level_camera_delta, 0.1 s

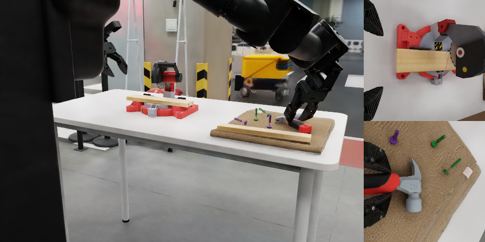R 389 320 1120, -13 85 50, 97 1 24, 37. L -261 220 1443, 51 82 -27, -46 0 -89, 84. Camera 349, 0 27 96, 100 0 0

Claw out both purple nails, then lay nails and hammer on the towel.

R498502499499500500463 L500500500500500500501
